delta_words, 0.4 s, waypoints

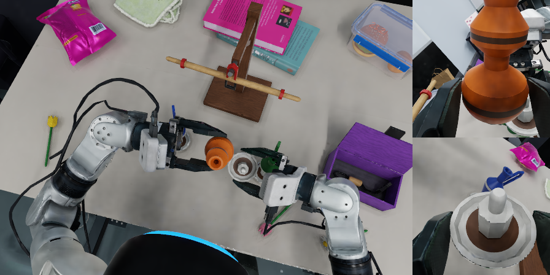R 67 536 154, -87 31 39, 21 -49 85, 56. L 17 445 155, 98 -1 -21, -16 58 -80, 46. Camera 693, 0 93 37, 100 0 0

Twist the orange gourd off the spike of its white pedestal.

R left 25 down 34 near 32 tipnear 8 cw 4 tipleft 3 close 16 L left 3 up 14 near 1 tipaway 0 close 14
